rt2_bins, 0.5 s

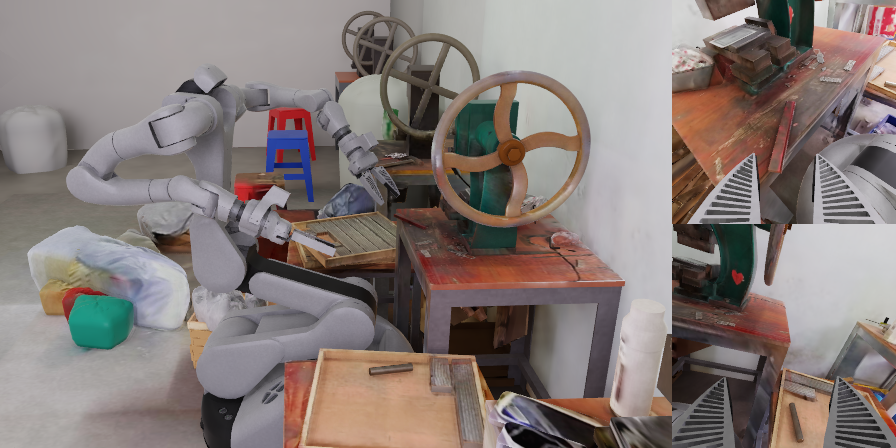R 361 -258 293, 93 0 -37, 12 -95 29, 119. L 494 226 284, 60 -37 -71, -63 -77 -13, 65. Camera 527 -1768 915, -9 93 -34, 99 10 0

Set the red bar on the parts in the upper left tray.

0 128 128 128 128 128 128 1 146 121 118 127 152 106 160
